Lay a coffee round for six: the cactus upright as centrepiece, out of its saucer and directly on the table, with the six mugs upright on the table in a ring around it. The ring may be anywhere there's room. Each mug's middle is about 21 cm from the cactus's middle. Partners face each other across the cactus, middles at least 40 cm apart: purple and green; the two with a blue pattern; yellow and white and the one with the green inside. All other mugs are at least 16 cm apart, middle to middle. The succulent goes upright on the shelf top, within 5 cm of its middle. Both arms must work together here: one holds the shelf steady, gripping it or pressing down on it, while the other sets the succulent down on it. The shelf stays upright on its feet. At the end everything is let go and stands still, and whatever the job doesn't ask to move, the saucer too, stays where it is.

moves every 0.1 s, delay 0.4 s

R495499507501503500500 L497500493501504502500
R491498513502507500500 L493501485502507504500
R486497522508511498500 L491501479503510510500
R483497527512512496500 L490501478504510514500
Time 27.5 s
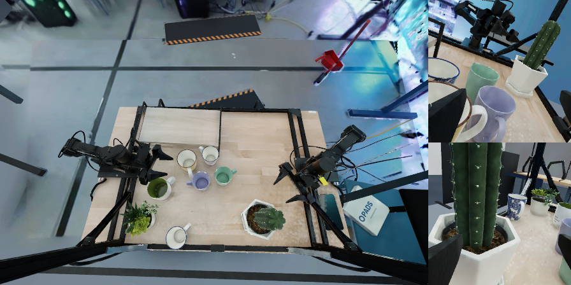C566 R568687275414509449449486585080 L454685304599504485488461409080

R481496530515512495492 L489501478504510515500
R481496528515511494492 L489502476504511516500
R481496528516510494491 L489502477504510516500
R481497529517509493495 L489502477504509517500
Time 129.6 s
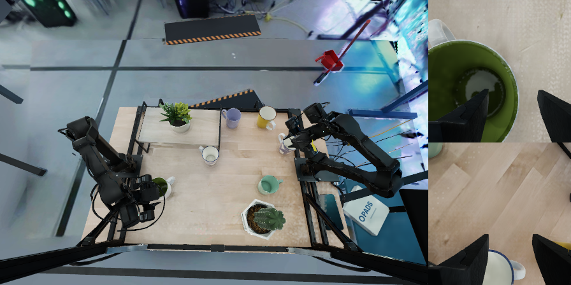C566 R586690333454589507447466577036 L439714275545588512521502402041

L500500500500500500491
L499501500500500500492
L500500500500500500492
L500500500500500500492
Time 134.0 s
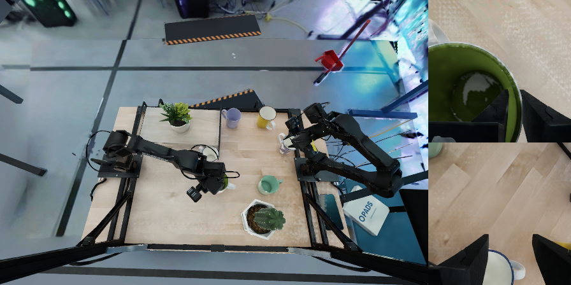C566 R586690333454589507447466577036 L501707282530590468429498430009

L516508501499508500492
L511505501500505500492
L506505500
L504506499
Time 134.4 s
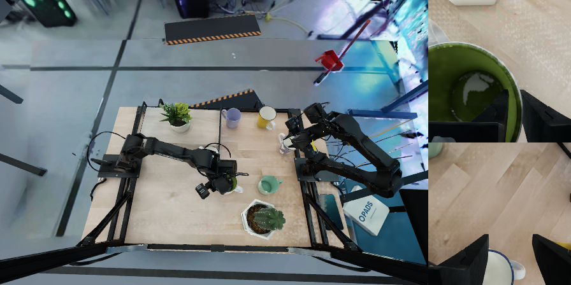C566 R586690333454589507447466577036 L510711283524590463418498442009

L503507499
L502505499
L502504500499501499492
L501504500
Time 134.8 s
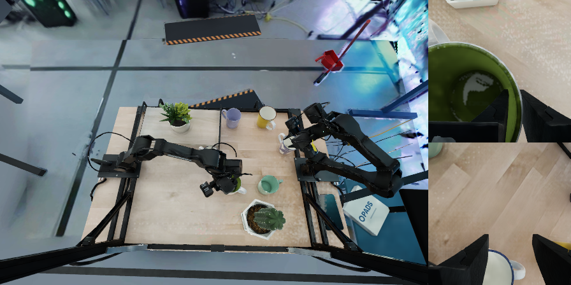C566 R586690333454589507447466577036 L513714284522590462416498446009

L500504499
L500506499
L499508499
L499506499500500501528
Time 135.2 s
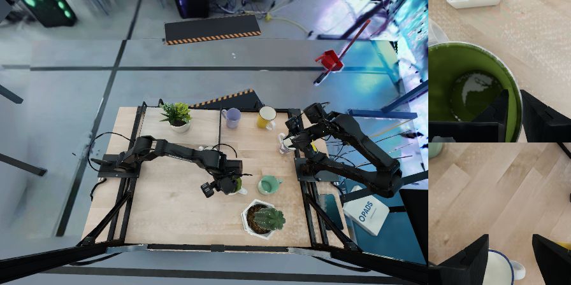C566 R586690333454589507447466577036 L514715284523589461415499447009

L499505500500500501528
L499504500500500501523
L499501500500500500505
hold
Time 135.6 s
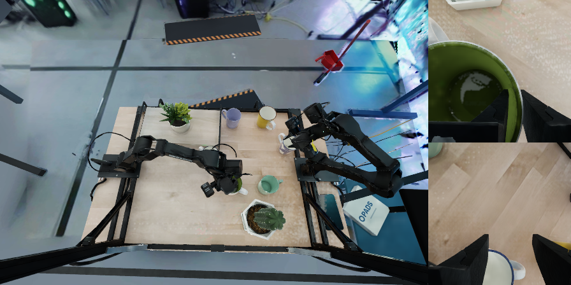C566 R586690333454589507447466577036 L514716284524589461415499447013

hold
hold
hold
hold
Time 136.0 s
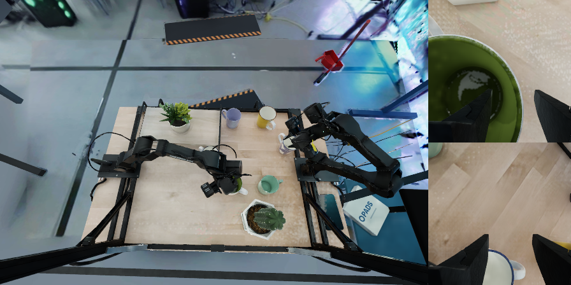C566 R586690333454589507447466577036 L514717284523589462415499447035

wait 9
R497500493498500501500 L498493503
R494500486496500503500 L496485507
R489500475493500507509 L492476510
R486499468492501511509 L489471513501500500500
R491499477494501508506 L492480509
R492499481493500507510 L485486507504499500500
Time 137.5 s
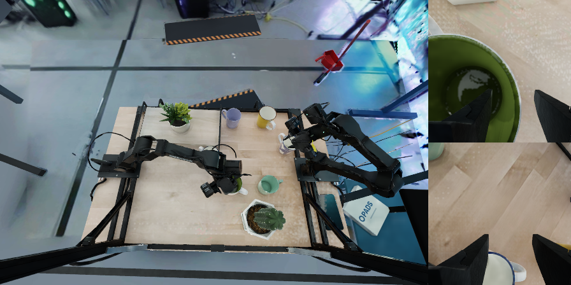C566 R585689331453588505447467578036 L513715285523589462416498446035

R490499477492498508509 L475487508506498500500
R489499475491498509505 L473485509506498499500
R491500477491499507508 L471488509507498499500
R491500478490497506508 L468490508507498500500
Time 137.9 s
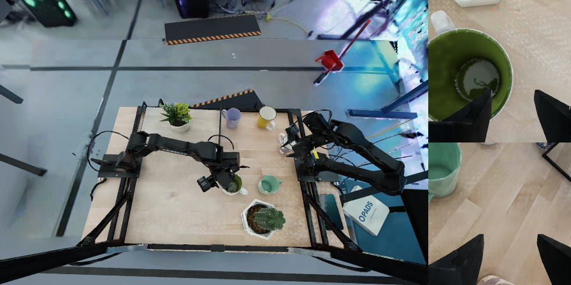C566 R581689321443582498451468581048 L509706289523590463416499446035

R491500477489497506506 L465491508507497500500
R494500485493498504500 L477494504504498500500
R494500484493497503508 L476494505505498500500
R492499481492496504508 L470492506506499499500
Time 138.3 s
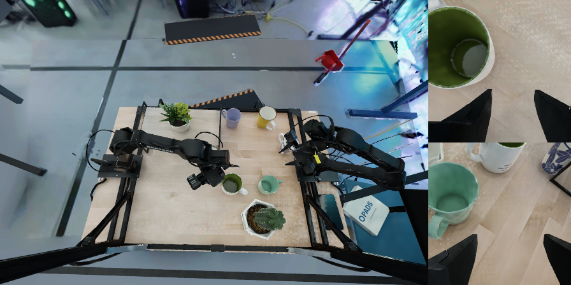C566 R577689311435575486453475584059 L497700292525593473417506445035

R491499477490495505505 L464491508507498499500
R495500486493497503500 L478495505504499500500
R494500483493495503508 L478495504504498500500
R490499476490493505508 L471493505505498499500
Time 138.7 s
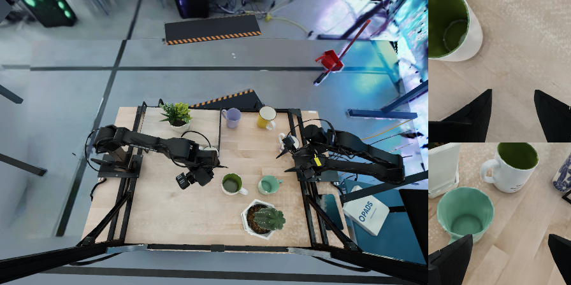C566 R574689304432569475450481584067 L486697294527594481418511443035

R491499477490494504505 L471493506505498499500
R490499474489492504506 L474494506504499500500
R488499468488490505505 L473493506504499500500
R492500478492493504500 L481494504
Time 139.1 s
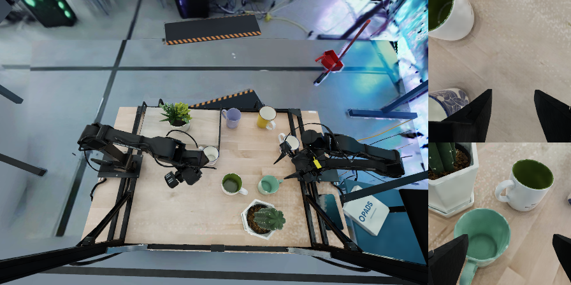C566 R571689296430561463445487583075 L475693297528595488420516442035

R492500478492493503500 L493498502
R490500471491489504500
R492499476492491504500
R493499481494493503500
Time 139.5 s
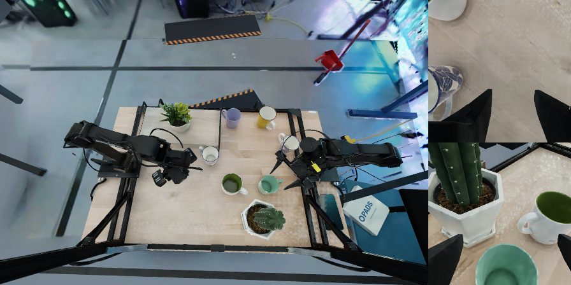C566 R567687286430549448438494578079 L466690299529595493421520442035

R492501480494493503500
R492499479494492504500
R494500485496494503500
R496500488497495502500
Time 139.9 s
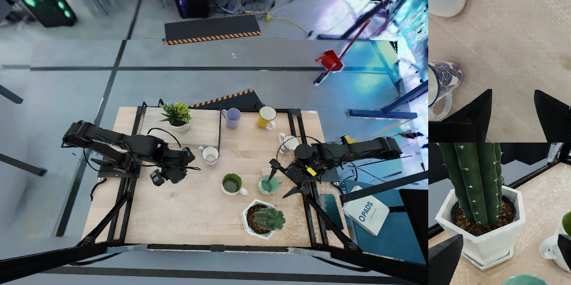C566 R563688277436542436429499571079 L466690299529595494421520442035

R496501489498496501500
R497501491498497500500
R497501493
R498500494499498500500
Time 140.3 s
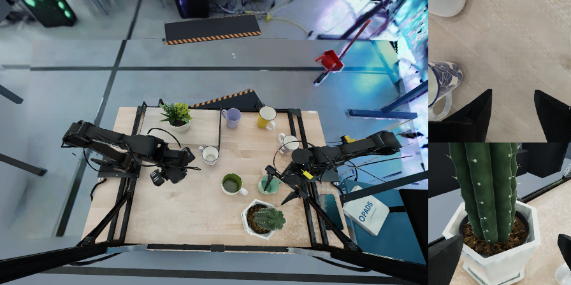C566 R561688270440534428423500564079 L466690299529595494421520442035

R498500494
R498500495499498500500
R498499495
R498499496499498501500
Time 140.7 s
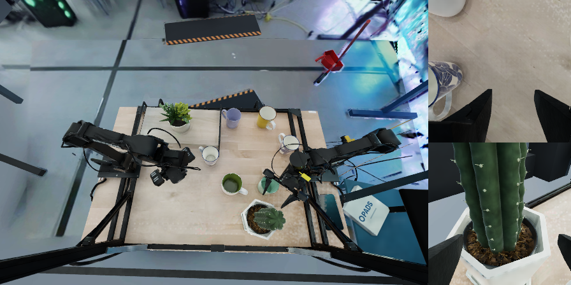C566 R560688267443533425421501561079 L466690299529595494421520442035

R499500497
hold
hold
hold
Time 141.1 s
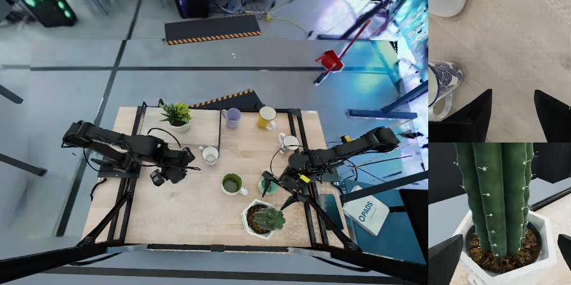C566 R559688265444532423419502559079 L466690299529595494421520442035

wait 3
R501503495500502500500
R502506490501504501500
R499507487501506501500
R496506487502507502500
R494506487501506502500
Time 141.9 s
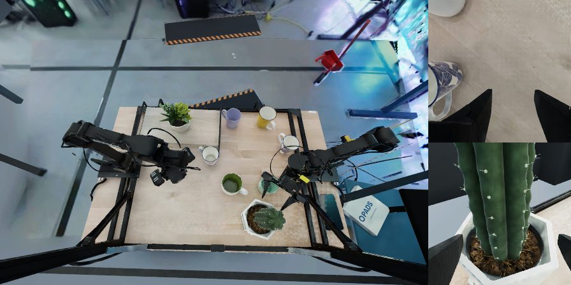C566 R559689264445531423419501559079 L466691299529595494421520442035

R492505488501506502500
R491504489501505501500
R490504489501504501500
R489504489
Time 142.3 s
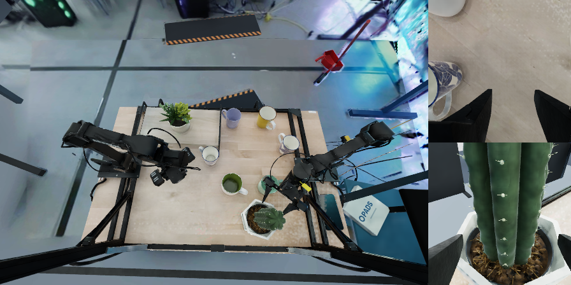C566 R558692259437532429425497566079 L466691299529595494421520442035

R490504489
R491504490
R491503492
R495501495500501500466
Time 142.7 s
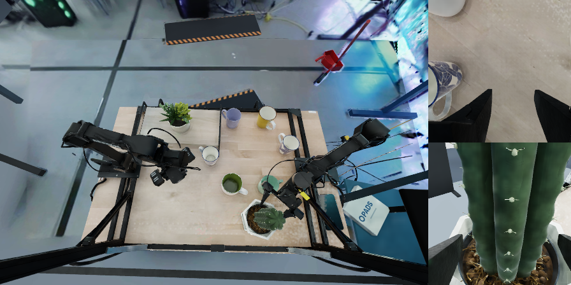C566 R554694254433532433428495570079 L466691299529595493421520442035

R498500498500501500466
R500500500500500500476
R500501500500499500475
R500501500500500500475
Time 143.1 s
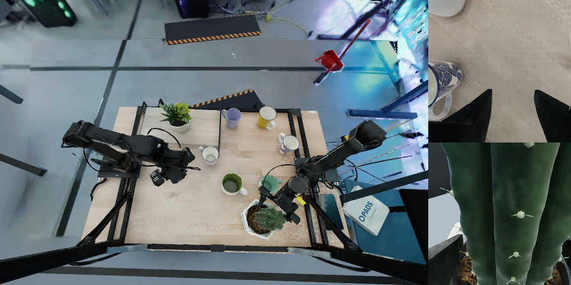C566 R551695251433532433429495570071 L466691299529595493421520442035

R500494500
R501487500
R500482500
R499476501
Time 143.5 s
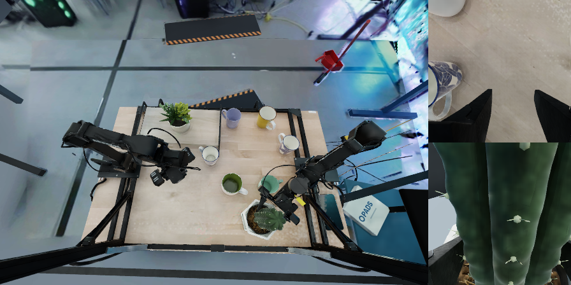C566 R551695251433531433429495570071 L466691299529595493421520442035

R499473502
R499473504
R499475507
R498475509
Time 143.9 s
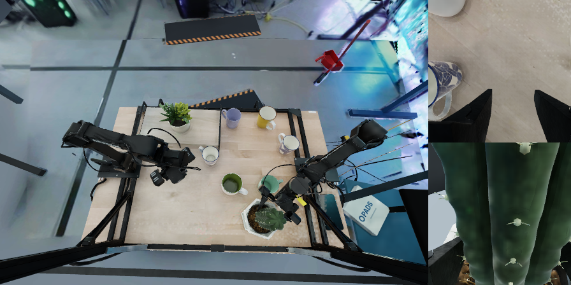C566 R551692252433535434429496570071 L466691299529595493421520442035

R499482505
R499490501
R500493499
R500494499
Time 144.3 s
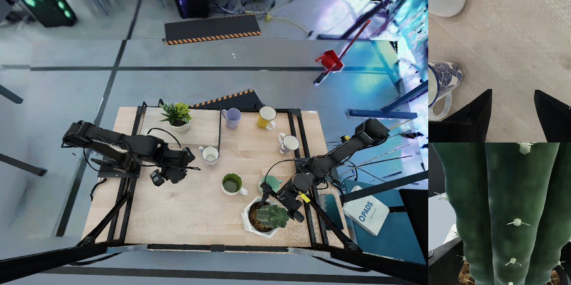C566 R551684255433535434429496570071 L466691299529595493421520442035

R499493499
R499493499
R499493499
R499494499
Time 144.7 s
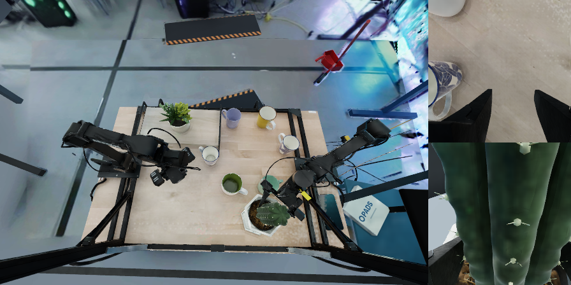C566 R551683255433535434429496570071 L466691299529595493421520442035

R499494499
R499484502
R499475505499502501490
R499462513499507502490
R499456519499511502490
R498455528499514502490
R498458534499515502490
R497469537499514502490
R498477537499513502490
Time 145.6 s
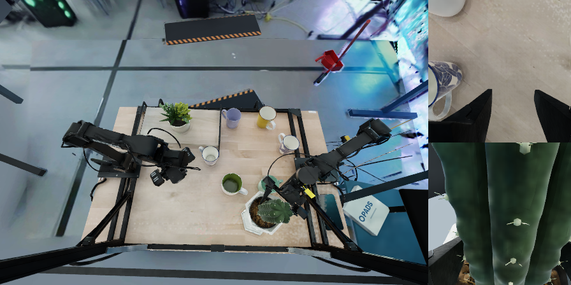C566 R551673260428535440435496575071 L466691299529595493421520442035

R499484531499510502490
R499488531499510502490
R498492534499510502490
R498494533499510502490
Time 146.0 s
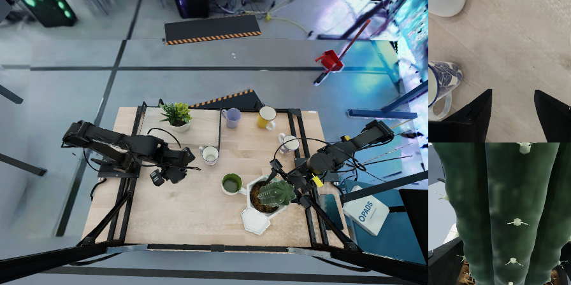C566 R549662274418535456451495587071 L466691299529595493421520442035

R499497533500510502490
R499499534500510502490
R499498533500510502490
R499499532500510502490
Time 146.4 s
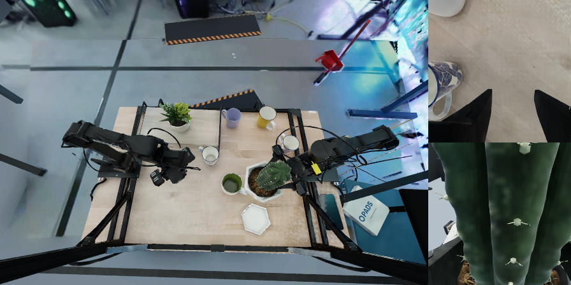C566 R548660287412535468465496593071 L466691299529595493421520442035

R499499534500510502490
R499500531500509502490
R499500532500510502490
R499501533500510503490
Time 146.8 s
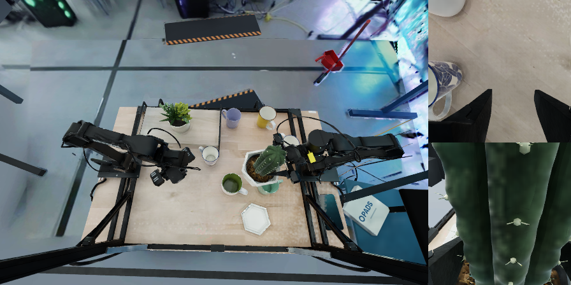C566 R548662300408535481478496597071 L466691299529595493421520442035

R499502531500510502490
R498505530501510502490
R498509531501510502490
R499509529501510502490
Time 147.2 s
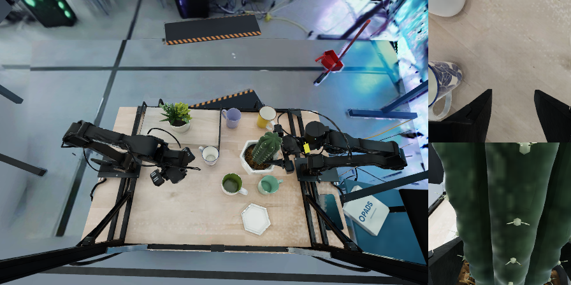C566 R547664314406534494493497600071 L466691299529595493421520442035

R499513526500510502490
R498517524500510502490
R499518523501510502490
R499521518501510501490
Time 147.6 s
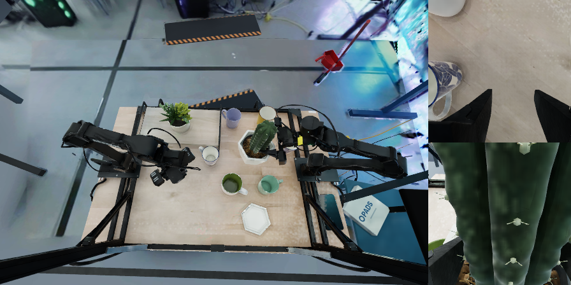C566 R547670327406534508507496600071 L466691299529595493421520442035

R499525515501510502490
R499522512501509502490
R499519508501507502490
R499515504501506502490
